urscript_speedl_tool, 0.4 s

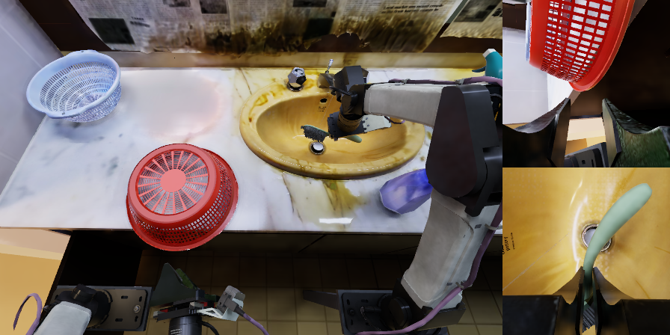R 260 578 423, 30 89 33, 12 31 -94, 8. L -162 517 21, -12 23 97, 36 92 -18, 35. Camera 558, 0 89 46, 100 0 0

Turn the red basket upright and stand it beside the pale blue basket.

speedl(in_tool([-0.001, 0.000, 0.000, 0.00, 0.00, 0.00]), a=5) # right
rq_move(255) # right
speedl(in_tool([-0.016, 0.049, 0.025, 0.22, 0.07, 0.36]), a=5) # left
rq_move(152) # left
